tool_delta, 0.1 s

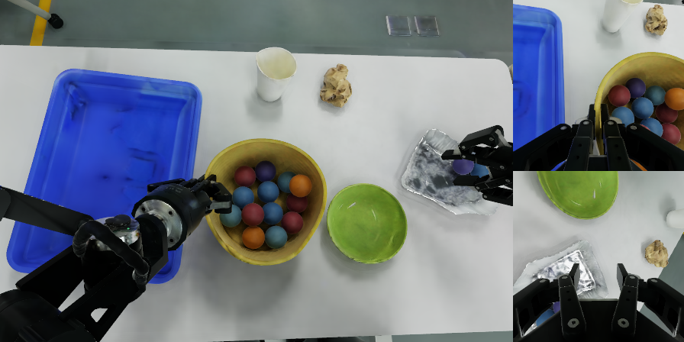R 390 577 199, -41 87 27, -56 -47 68, 52. L -32 571 162, 30 78 55, 95 -26 -17, 9. Camera 714, 8 95 30, 100 -8 0

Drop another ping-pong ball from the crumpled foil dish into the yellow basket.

R451465493504490509501 L500500500500500500491
